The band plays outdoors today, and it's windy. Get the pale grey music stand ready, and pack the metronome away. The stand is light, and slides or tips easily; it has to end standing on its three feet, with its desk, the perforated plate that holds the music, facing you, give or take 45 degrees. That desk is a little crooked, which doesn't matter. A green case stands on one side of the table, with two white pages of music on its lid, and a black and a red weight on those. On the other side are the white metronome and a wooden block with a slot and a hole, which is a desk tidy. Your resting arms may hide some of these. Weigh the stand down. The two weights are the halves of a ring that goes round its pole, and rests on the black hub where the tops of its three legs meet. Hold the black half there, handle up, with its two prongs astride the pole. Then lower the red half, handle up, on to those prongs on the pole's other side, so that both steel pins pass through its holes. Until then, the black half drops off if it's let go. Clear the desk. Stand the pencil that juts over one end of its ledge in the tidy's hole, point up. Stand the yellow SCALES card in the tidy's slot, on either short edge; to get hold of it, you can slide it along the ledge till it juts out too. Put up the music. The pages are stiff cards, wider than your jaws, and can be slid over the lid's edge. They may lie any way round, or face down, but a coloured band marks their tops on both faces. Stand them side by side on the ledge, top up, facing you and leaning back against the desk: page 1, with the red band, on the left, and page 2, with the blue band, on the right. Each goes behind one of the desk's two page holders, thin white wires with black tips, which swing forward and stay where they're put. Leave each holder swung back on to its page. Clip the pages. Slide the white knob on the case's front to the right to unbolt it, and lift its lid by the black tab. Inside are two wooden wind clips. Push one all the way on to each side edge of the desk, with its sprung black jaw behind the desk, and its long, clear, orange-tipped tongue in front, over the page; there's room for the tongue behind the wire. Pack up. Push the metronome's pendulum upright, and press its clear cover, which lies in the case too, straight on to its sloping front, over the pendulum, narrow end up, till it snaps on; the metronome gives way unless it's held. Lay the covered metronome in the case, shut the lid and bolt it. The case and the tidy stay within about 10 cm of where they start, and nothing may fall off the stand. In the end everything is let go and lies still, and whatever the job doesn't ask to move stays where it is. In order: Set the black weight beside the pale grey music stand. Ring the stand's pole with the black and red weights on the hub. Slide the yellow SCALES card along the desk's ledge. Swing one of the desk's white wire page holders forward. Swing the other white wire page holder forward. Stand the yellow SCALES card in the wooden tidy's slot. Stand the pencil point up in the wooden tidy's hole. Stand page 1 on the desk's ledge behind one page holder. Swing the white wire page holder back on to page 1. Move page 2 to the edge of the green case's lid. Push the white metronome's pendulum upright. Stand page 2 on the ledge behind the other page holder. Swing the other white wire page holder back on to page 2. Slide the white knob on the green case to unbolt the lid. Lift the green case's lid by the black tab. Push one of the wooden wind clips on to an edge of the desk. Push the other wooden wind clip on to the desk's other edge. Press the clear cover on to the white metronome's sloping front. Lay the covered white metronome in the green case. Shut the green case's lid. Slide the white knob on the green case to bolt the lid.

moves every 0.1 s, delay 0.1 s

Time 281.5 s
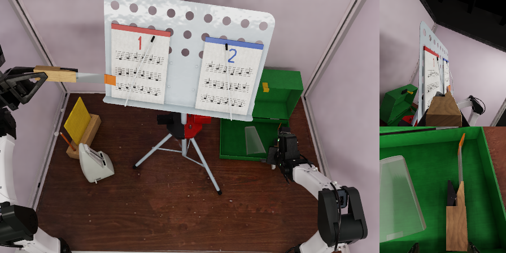C558 R591765386504577564599506487047 L421627364591471531519461410025

R515499501500504495500 L503510528496498496490
R515499501500504495500 L499510528494497495490
R515499501500504495500 L494510527492497494490
R515499501500504495500 L491508525491497494490
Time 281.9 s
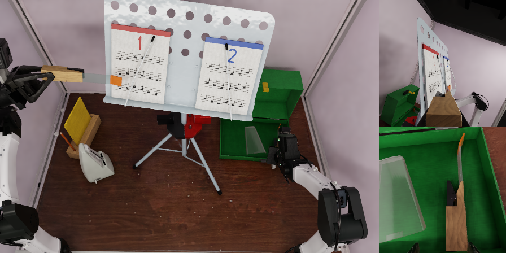C558 R591765386504577564599506487047 L424628366592472529518466408025

R515499501500504495500 L491506521491497494490
R513499501500503495500 L491505521491497494490
R509500500500502497500 L491505520491497494490
R504501499 L491505520491497494490
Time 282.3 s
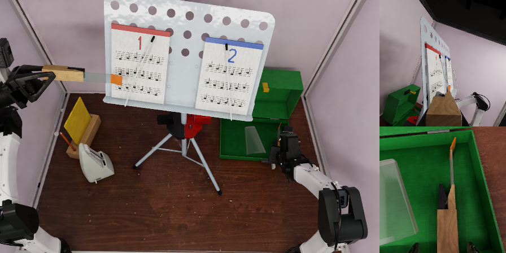C558 R594764386508576564599503484047 L424629367592472529519466408025

R502501499 L491505519492497494490
L492505518492498494490
L492505518492498494490
L491505518492498494490
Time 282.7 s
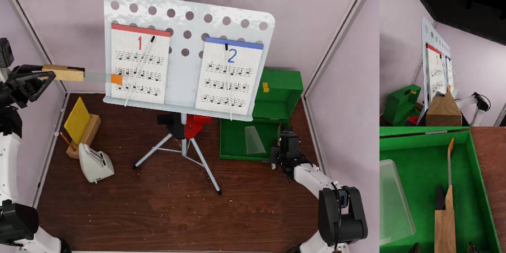C558 R594764386509576564599502484047 L423629367591472530519465408025

L492504518491498494490
L492505519491498493490
L491505519491498493490
L492505518491498494490
L491505518491498494490
L491505519491498493490
L492505518491498494490
L491505519491498494490
L491505519491498494490
L492504518491498494490
L492505518491498494490
L492505518492498494490
L492504518492498494490
L492504518492498494490
R501505503 L491505518491498493490
R501510507 L491505518491498494490
R501516512 L491505518491498494490
R501518518502499501500 L491505519491498494490
R500512522504499501500 L491505519491498493490
R500506525506498502500 L492505519491498493490
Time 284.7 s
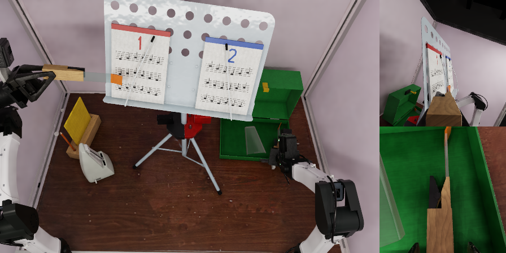C558 R596772387511579560599500483047 L423629367591472530519465408025

R498501522505498502500 L491505519491498494490
R496501518505498502500 L491505519491498494490
R495498513504498502500 L491505519491498493490
R494496510504498502500 L492505518491498494490
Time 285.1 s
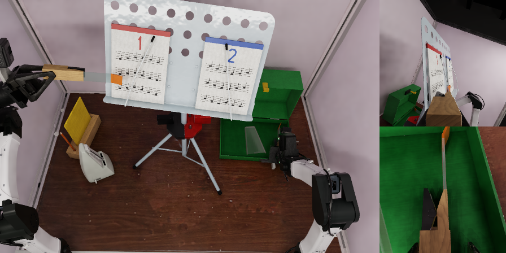C558 R597775391511578562598499483047 L423629367591472530519465408025

R494496508503498503460 L492504518491498494490
R494495507503498503460 L491505519491498494490
R494495507503498502468 L492504518491498494490
R494495507503498502475 L492504518492498494490
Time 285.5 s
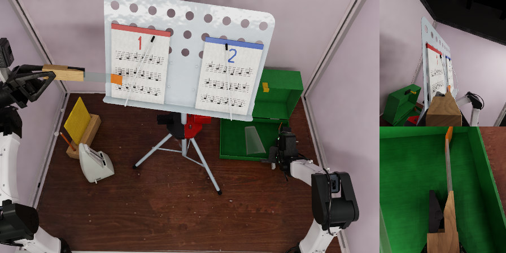C558 R597775391511577562599500483026 L423629367591472530519465408025

R494495507502498502475 L492505518492498494490
R494495507502498502475 L492505518492498494490
R494488507503498502490 L492504518492498494490
R494480507503498502490 L491505518491498494490
R494468506502498502490 L491505518491498493490
R494456506503498502490 L492505518491498493490
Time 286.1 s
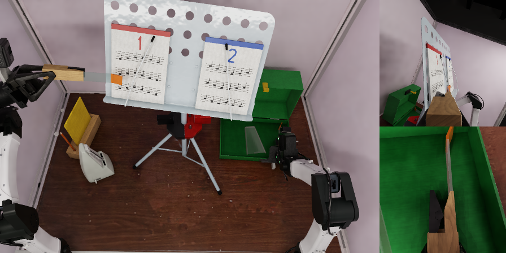C558 R597775391511578562599499483026 L423629367591472530519465408025

R494450506504498503490 L492505519491498494490
R495449505505498503490 L491505519491498494490
R495462504504498503490 L492504518491498494490
R495476502503498502490 L492504518492498494490
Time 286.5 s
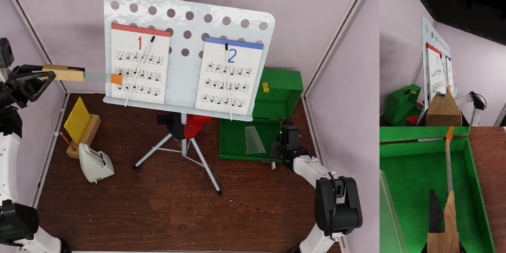C558 R597765393511577562599500483026 L423629367591472530519465408025

R495484501502498502490 L492504518492498494490
R494485502503498502490 L492504518492498494490
R494484504504498503490 L492504518492498494490
R494483505505498503490 L491504518492498494490
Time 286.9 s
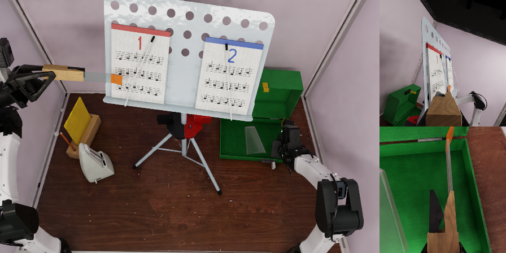C558 R597764392511579561599499483026 L423629367591472530519465408025

R494482506505498503490 L492504518492498494490
R494482506505498503490 L492504518491498494490
R494482506505498503490 L491504518491498494490
R494482506505498503490 L492504518491498494490
R494482506505498503490 L492504518492498494490
R495483506505499502490 L492504518492498494490
R496485506504499502490 L492504517492498494490
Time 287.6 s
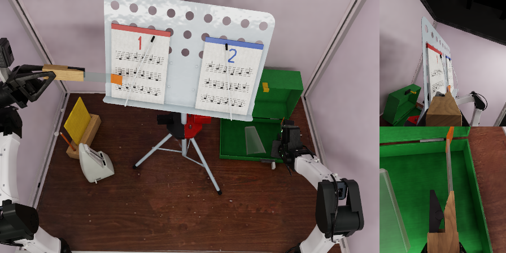C558 R597763392510578562599500484026 L423629367591472530519465408025

R497491504503499501490 L492504518492498494490
R498497502 L492504518492498494490
L492504518492498494490
L492504518492498494490
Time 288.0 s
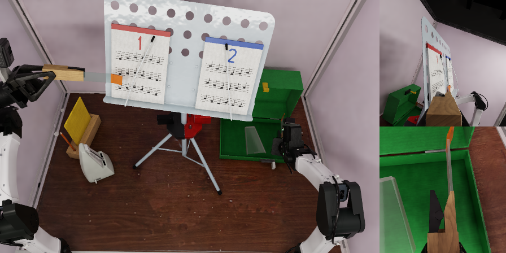C558 R596760393509577564599502484026 L423629367591472530519465408025

L491504518492498494490
L492504517492498494490
L492504516493498494490
L493503514494498494490
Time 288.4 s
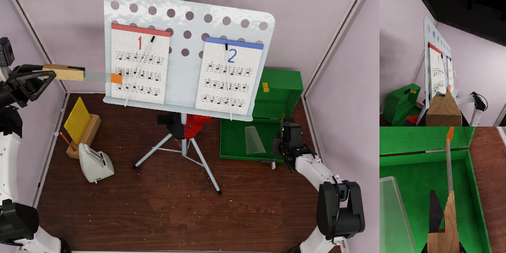C558 R596760393508577564599502485026 L423629368591473530519463409025

L493502513495498494490
L493501512495498495490
L493500512495498495490
L493500512495498495490
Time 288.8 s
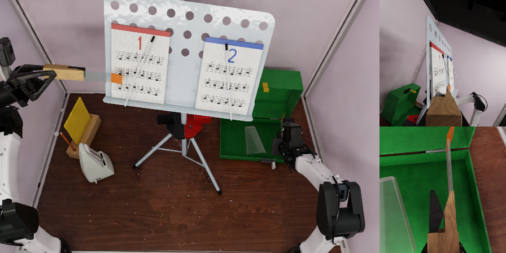C558 R596760393508577564599502485026 L423630369591473531519462409025

L493500511496498495490
L493500511496498495490
L494500511496498495490
R499485494507498492490 L494500511496498495490
R498470487514495484490 L494500511496498495490
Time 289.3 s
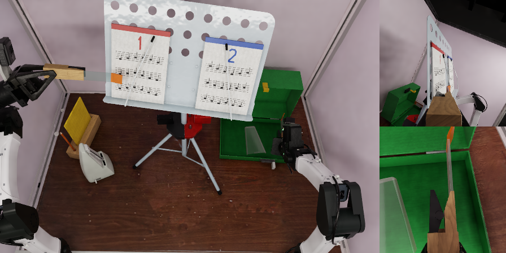C558 R596760393508576564599502485026 L423630369591473531519461410025

R497447476523492472490 L494500510496498495490
R495431471530490463490 L494500510497498495490
R495422470533490458490 L494500510497498495490
R497419470534492455490 L494501509497498496490
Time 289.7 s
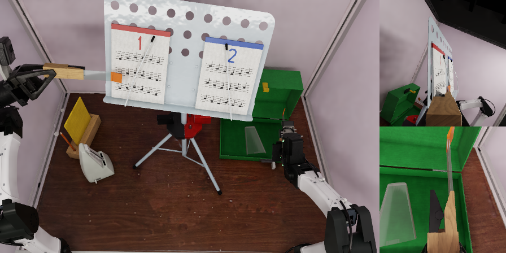C558 R593744385515557581598483494026 L423630369591472531519461410025

R498419471534494453490 L494501509497498496490
R497419470533495452490 L495501509497498497490
R497418470533495452490 L495501508498498497490
R497416470534496452490 L495501508498498497490
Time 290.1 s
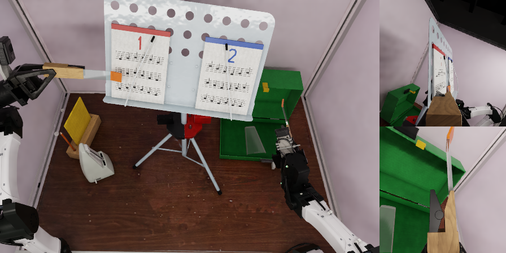C558 R590720375519518597584446493026 L423630370591472532519460410025

R497414470537496451490 L495501507499498497490
R494415469538495451490 L495501507499498497490
R487415469540494449490 L496501507499498497490
R483415468541494449490 L495500507499498497490
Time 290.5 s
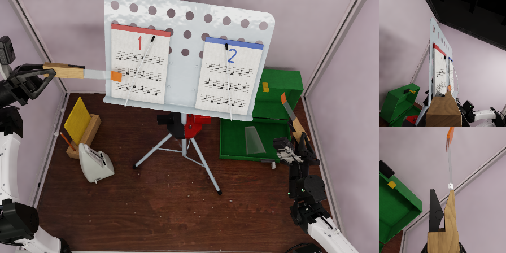C558 R590694366513475596554421472026 L423630370591472532519459411025

R474416469541494448490 L496500506499498497490
R466418471540493447490 L495500506499498497490
R458414474540493446490 L496500506499498497490
R454414476539493446490 L495500506499498497490
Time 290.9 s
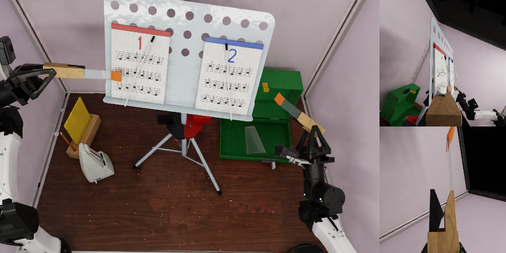C558 R588668357489440579516421442026 L423630370590472532519459411025

R454433485533494451490 L496500506499499497490
R456454496525496457490 L496500506499499497490
R463487515513497471490 L496500506498499497490
R470507528504498482490 L495500506498498497490
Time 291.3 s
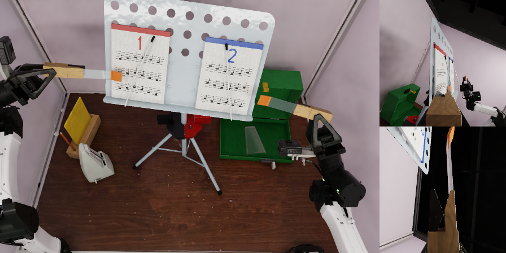C558 R577642350455427552488448416026 L423630370590472532519459411025

R478520535498499491490 L495499506498498497490
R483518532497500495490 L495499506498498497490
R488511523497500498490 L496499505499499497490
R493506516 L496499505499499497490
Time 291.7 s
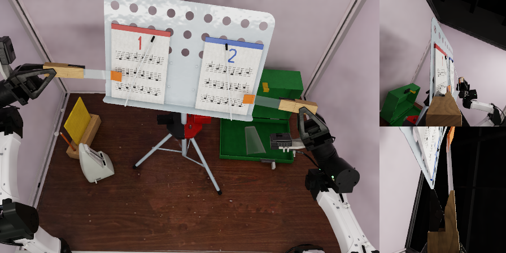C558 R571645357446432550482451414026 L423630370590472532519459411025

R496504512 L496499505499499497490
R497504512497499501490 L496499505499499497490
R497504513496499501490 L496499505499499497490
R497504513496499501490 L496499505499499497490
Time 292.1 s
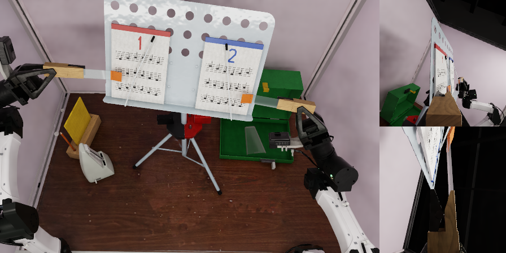C558 R571645357446432549481453414026 L423630370590472532519459411025

R497505514495499501490 L496499505499499497490
R497506515495499501490 L496499505499498497490
R497506515495499501490 L496499505499499497490
R497506515495499501490 L497500503
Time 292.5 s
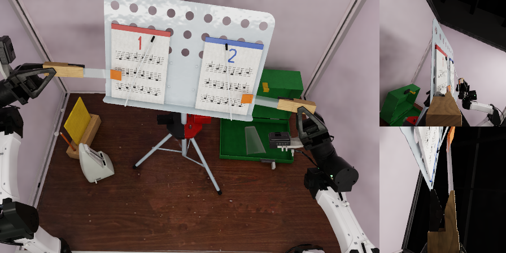C558 R571645356446431549481454413026 L422630371590471533519458411025

R497506515495499502490 L498500503
R497507515495499502490 L499500502
R498507514495499501490
R499505511496500501490
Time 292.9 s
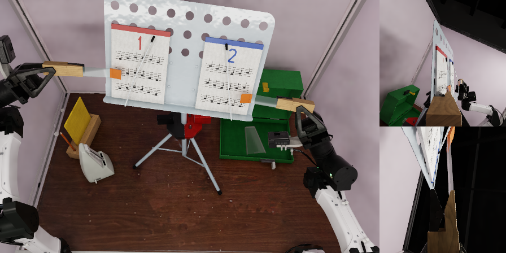C558 R570645357445432549482453414026 L422630371590470533518458411025

R499504511496500502490 L498500501
R499504511496500502490 L498501502
R499504511496500502490
R499504511496500502490
R499504511496500502490
R500504510496500501490
R502503508497501502490
R503502506498501502490
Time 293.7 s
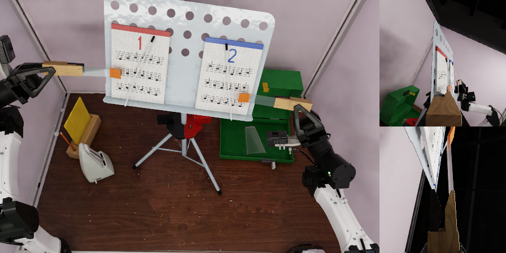C558 R569646359445433549483452414026 L422630371589470533518458411025

R503501504
R503501504
R503500503
R503500503
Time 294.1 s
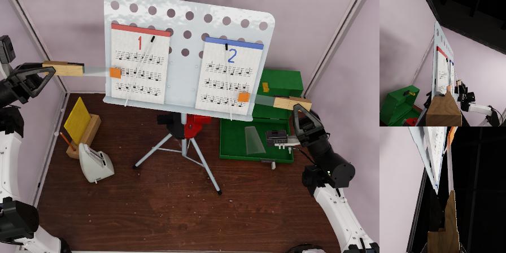C558 R569646359445433550483451415026 L422630372589470533518457411025

R503500502
R502500502
R502500502
R502500502
R502500505 L501502503
R502501509 L501504507500501499490
R500501514500499502490 L504508513500504498490
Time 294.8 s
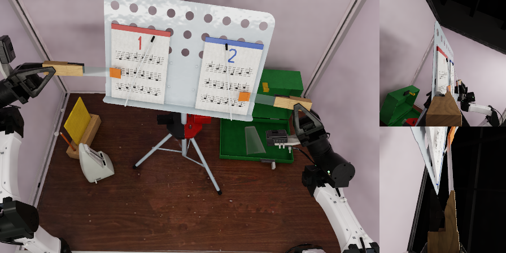C558 R569647360446433550482451415026 L422630372589470533518457411025

R498501515500497503490 L506511518499506497490
R493500513501496504490 L512510517499509496490
R488499509501494505490 L518505510501511495490
R485499507501494505490 L521502505503511496490
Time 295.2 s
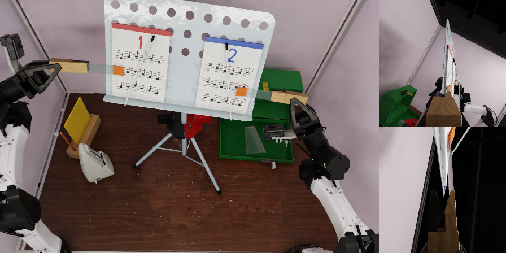C558 R567648366445432549485450415026 L424635379590466528510454412025

R485500507501495505490 L522502505502511496490
R488499506501496505490 L519501504501509497490
R490499505501497504490 L517501502501507498490
R493498504500499503490 L514499499501504499490
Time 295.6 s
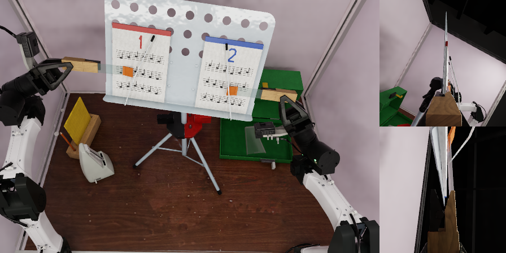C558 R562648368444431545491451414026 L429637382590462520500454411025

R494498502 L512498498
R493497502500500502490 L513497498501502499490
R490498503 L514498499
R489499505 L515499500
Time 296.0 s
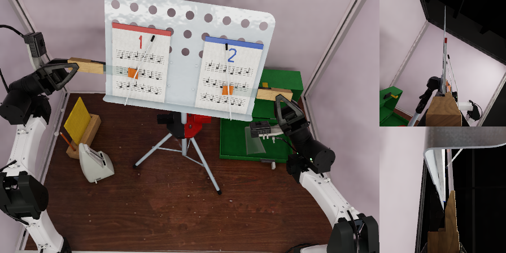C558 R559648368445429544494451413026 L433638381591461517497454411025

R488499504500500501490 L515500501500501499490
R489498503 L514498499
R490498502 L513495497
R489498501 L512496496
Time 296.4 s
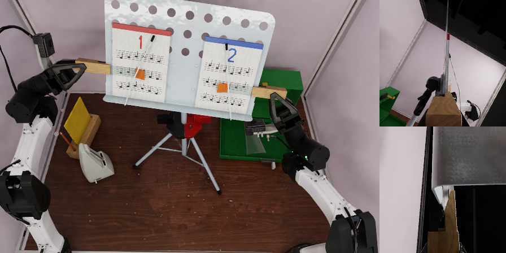C558 R556648370446429544495450413026 L437639382590460515494454411025

R488499501 L513496496
R487499501 L514497496
R485500501 L517498495
R485501501 L518498494
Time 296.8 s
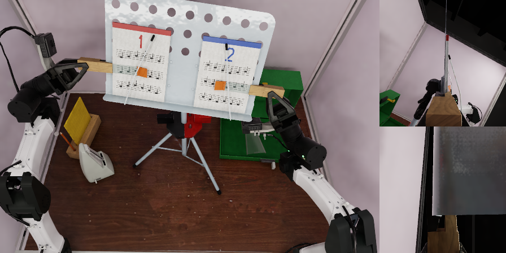C558 R554647370447428544494451413026 L438638383589458516495455411025

R486502501 L517499494500501503490
R490502501 L513498494501501503490
R492502501 L510498493501501503490
R494503501 L508499493501501503490
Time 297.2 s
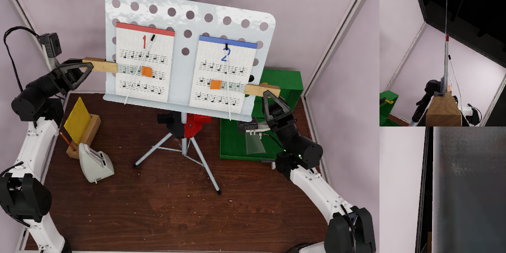C558 R551647370447427544494451413026 L441638383589458516494454411025

R494503501 L507499493501501503490
R494502501 L507499493501501503490
R494503501 L507499493501501503490
R494503501 L507499493501501503490
R494503501 L508499493501501503490
R495503500 L507499494501501503490
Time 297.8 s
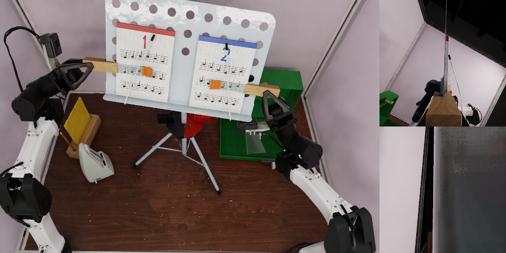C558 R551647370447427544494451413026 L441638383589458516495454411025

R495503500 L505499494501501503490
R495503500 L504499494501501503490
R495503501 L504499494501501503490
R495503500 L503499494501501503490
R495503500 L503499494501501503490
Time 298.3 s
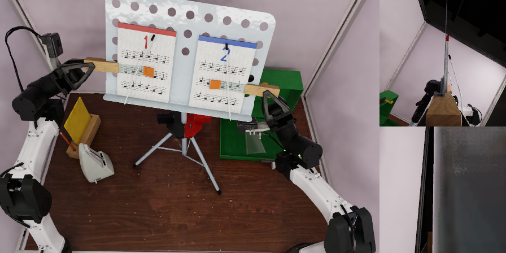C558 R551647370447428544494451413026 L442638383589458516495454411025

R495503501 L504499494501501503490
R496503500 L504499494501501503490
R496503500 L503499494501501503490
R496503500 L503499494501501503490
R496503501 L503499494501501503490
R496503500 L503499494501501503490
R496503500 L503499494501501503490
R496503500 L503499494501501503490
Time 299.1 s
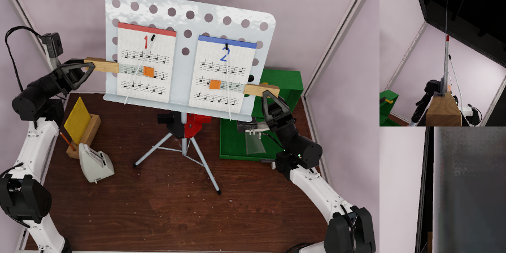C558 R551647370447428544494451413026 L442638383589458517495454412025

R496503500 L503499494502501503490
R496503500 L503500494502501502490
R496502500 L503500494502501502490
R496502500 L503500494502501502490
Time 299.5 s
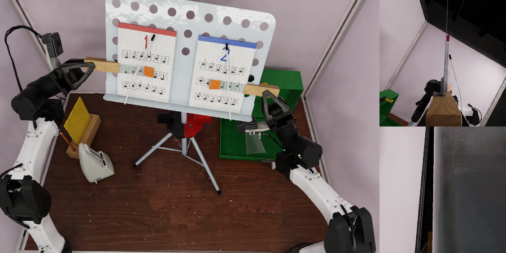C558 R551647370447428544494451413026 L442638383590459517495453412025

R496502500 L503500495502501502490
R497502500 L503500495502501502490
R497502500 L503500495502501502490
R497502500499499499523 L503500495502501502523
R497502500499499499523 L503500495502501502523
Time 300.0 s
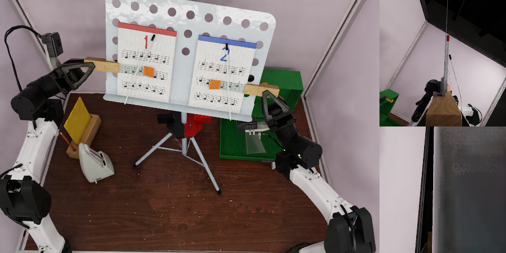C558 R551647370447428544494451413026 L442638383590459517496453412025

R497502500499499499522 L503500495502501502522
L500498495
R505499501 L497497496
R505499501 L497497496
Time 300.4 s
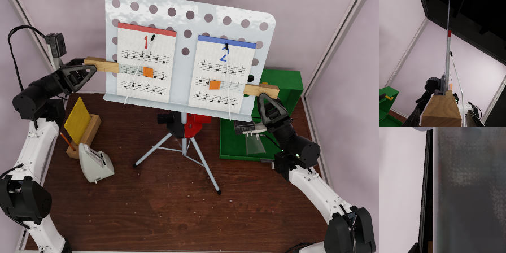C558 R549648370445429544495450414047 L444639382591461516495452412047

R505498500 L497496496
R504498500 L496496496
R505498500 L496497497
R505498500 L496497497
R505498500 L497497496
R509505497 L488500495
R513511493 L480504494
R520523489500502502500 L470510492503499501500
R526532485498502504500 L462514489503498502500
R529539489491506514500 L464519492505493508500
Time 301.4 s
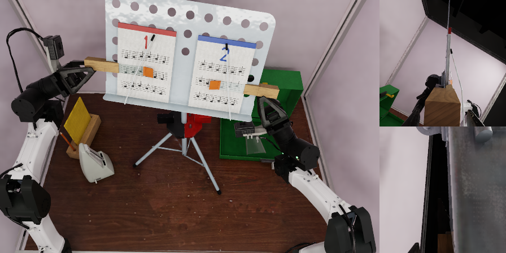C558 R550653370445431546494448415047 L440641382591462516496453412047

R529541494484510523500 L471523495506490514500
R529549506473516533500 L479527504506487518500
R530556516464519539500 L482529514506485520500
R534561524458522542500 L480541528503484520500
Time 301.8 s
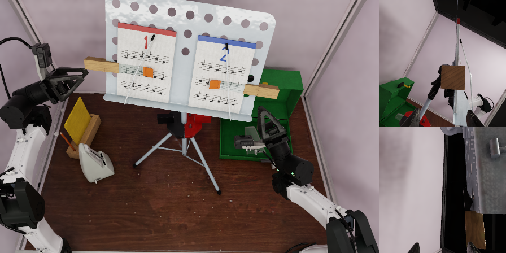C558 R553669370458435563496432427047 L432648381593472524509456411047

R538568531454525543500 L477553540500483519500
R538573534452526543500 L474568543496484519500
R535578534451525542500 L472576540494485519500
R531576532454524541538 L473581526493488521540
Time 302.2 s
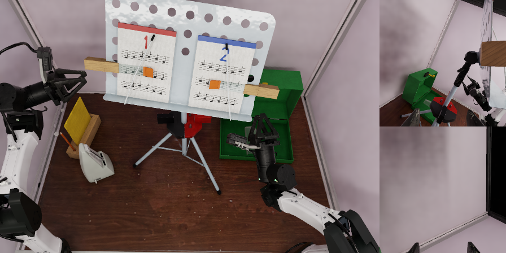C558 R558688377492460591514409461047 L428660390592489537530461413047

R526569529458524540538 L474580514493490522540
R522566525462522537524 L475578498494493524533
R518571522463520534500 L476574485494496525508
R519577517462519532500 L476572467494500526505
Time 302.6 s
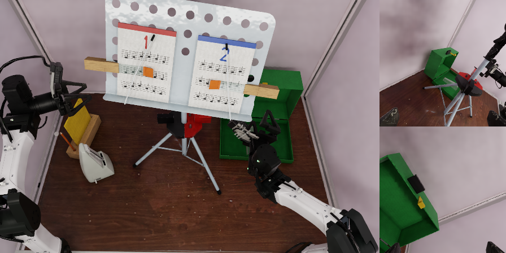C558 R562703387518499598542410492084 L423683393589511545545461420091

R521579514461519532500 L477569454494503527500
R526582512458522533500 L473564448497502531500
R527585508455523535500 L469557445501501534500
R523587504453523536500 L465554456505502537500
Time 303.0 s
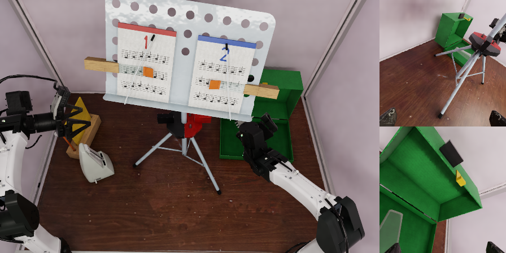C558 R565720394527539588567427512084 L416703381583537542554469422093

R519587499451523537500 L461552471507503538500
R514579496454521535500 L464550486505508533500
R509571495457520533500 L468551491500510529500
R506559494464516529500 L474543492498512522500
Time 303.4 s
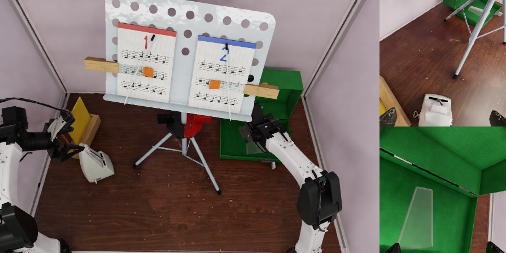C558 R571742400523579557589459521084 L408716370568562541556493417093

R503549496469514526500 L478539492496512518500
R502539496475511522500 L482531494495510512500
R501531498479510519500 L485524495496508509500
R501523497484508515500 L488515499497504505500
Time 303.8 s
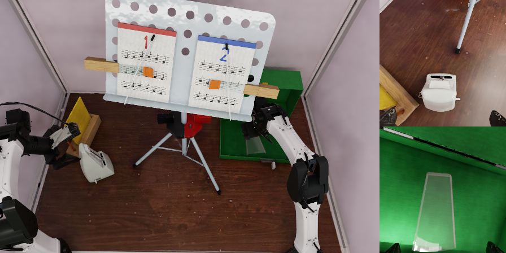C558 R572756403508595531598486517084 L404725366560574530545500411093

R501518496487506512500 L490509503
R502512494491505508500 L491505506
R503507495494504505500 L492504508
R504504496496504503500 L492503508499497498500
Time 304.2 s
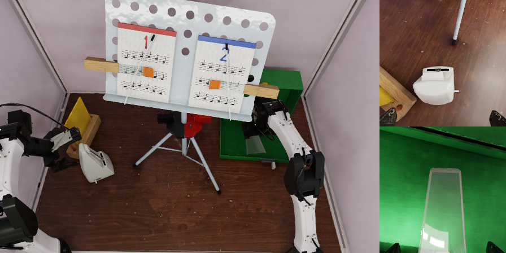C558 R572761403499598520599498514084 L403728364557578526540501408093

R504503498498504502500 L493503509499497498500
R505503499498504502500 L493503509500497497500
R505504499498504502500 L493502510500496498500
R506504499498504502500 L493502510500496498500
